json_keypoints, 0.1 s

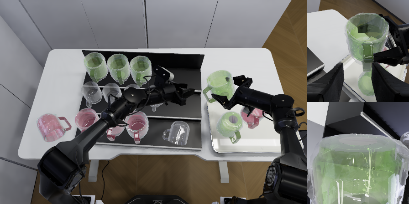R 414 -247 188, 62 62 -49, -75 66 -11, 85. L 377 -105 242, 39 -85 -35, -75 -52 42, 34. Camera -7 -7 881, 46 3 -89, 2 -100 -2
{"right": {"points": [339.7, -320.6, 247.5, 452.7, -281.3, 194.2, 374.3, -212.3, 182.5]}, "left": {"points": [330.0, -3.0, 283.9, 356.9, -119.0, 253.0, 397.1, -91.2, 230.6]}}

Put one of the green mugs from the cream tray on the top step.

{"right": {"points": [346.5, -313.1, 237.8, 444.7, -259.2, 184.1, 398.3, -214.9, 182.1]}, "left": {"points": [329.9, -3.0, 284.0, 356.7, -119.0, 253.2, 397.2, -91.0, 230.6]}}
